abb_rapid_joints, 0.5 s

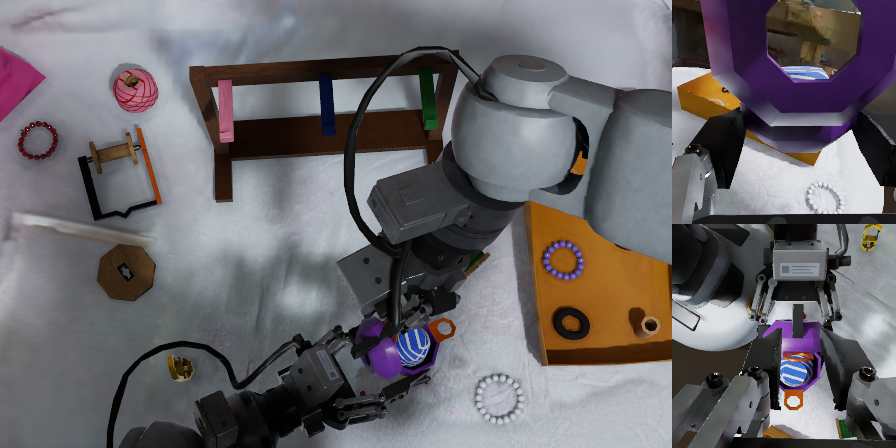R joints 51 61 -87 101 53 -22 -65, 337 12 359, -31 29 -91, 85 52 -13, 27. L joints 86 -69 -16 -112 -14 -1 39, 341 -26 228, 51 -85 -12, -85 -52 13, 64. Camera 146 40 1229, 32 2 -95, 7 -100 0
T_ROB_R: MoveAbsJ [51.1,60.7,-86.9,101.2,53.0,-22.3,-64.6], vmax, fine, tool0;
T_ROB_R: g_MoveTo 26.5;
T_ROB_L: MoveAbsJ [86.5,-68.5,-15.9,-111.8,-13.7,-1.1,38.8], vmax, fine, tool0;
T_ROB_L: g_MoveTo 64.0;

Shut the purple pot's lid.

T_ROB_R: MoveAbsJ [48.5,61.7,-87.4,102.3,52.4,-22.8,-61.0], vmax, fine, tool0;
T_ROB_R: g_MoveTo 26.0;
T_ROB_L: g_MoveTo 23.2;
